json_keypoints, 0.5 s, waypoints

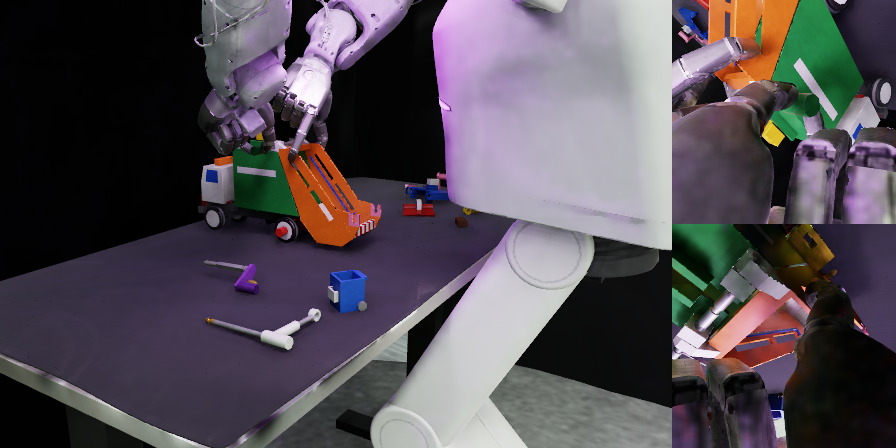R 467 4 171, 23 1 -97, 4 -100 0, 82, tips -50 -49 203, -52 -147 200, -18 -75 99, 1 -78 91, 19 -87 80. L 493 94 179, -5 -57 -82, 98 13 -15, 13, tips -39 85 193, -39 107 194, -17 75 101, 3 76 93, 21 82 84. Camera -227 922 338, 54 -80 -26, -83 -56 0
{"right": {"points": [440.3, 3.6, 287.7, 465.4, 55.3, 170.7, 469.6, -46.5, 170.9], "thumb": [-50.0, -49.0, 202.5], "index": [-51.8, -147.1, 200.4], "middle": [-17.5, -74.8, 99.2], "ring": [1.1, -78.5, 90.6], "little": [19.3, -86.8, 80.1]}, "left": {"points": [499.3, 162.2, 277.8, 509.4, 96.4, 176.6, 477.5, 92.1, 181.5], "thumb": [-39.4, 85.3, 193.0], "index": [-39.5, 106.9, 194.3], "middle": [-16.6, 74.7, 100.7], "ring": [2.8, 75.6, 92.7], "little": [20.6, 82.5, 84.1]}}

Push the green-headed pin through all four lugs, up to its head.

{"right": {"points": [440.4, 3.6, 287.8, 466.3, 34.6, 170.8, 468.8, -25.7, 170.9], "thumb": [-50.1, -48.4, 202.4], "index": [-51.6, -146.8, 200.5]}, "left": {"points": [499.4, 159.4, 277.8, 503.4, 92.8, 177.6, 483.8, 90.1, 180.6], "thumb": [-39.7, 84.8, 193.3], "index": [-39.3, 106.4, 194.1]}}
